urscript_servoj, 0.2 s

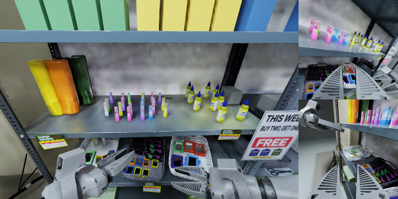R joints -95 -34 25 -138 23 -18 62, 330 -85 279, 35 87 -36, 93 -37 0, 49. L joints 117 24 -29 -161 -52 25 -18, 364 103 367, 77 -60 -22, -51 -78 36, 37. Base. Camera 54 23 749, 89 0 -45, 0 -100 0
servoj([-1.6552, -0.5859, 0.4372, -2.4132, 0.3997, -0.3130, 1.0779]) # right
rq_move(150) # right
servoj([2.0477, 0.4145, -0.5126, -2.8143, -0.9108, 0.4441, -0.3061]) # left
rq_move(176) # left
set_base([0.000, 0.000, 0.0000])

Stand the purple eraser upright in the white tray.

rq_move(149) # right
servoj([2.0440, 0.4146, -0.5141, -2.8157, -0.9125, 0.4475, -0.3060]) # left
rq_move(174) # left
set_base([0.000, 0.000, 0.0002])
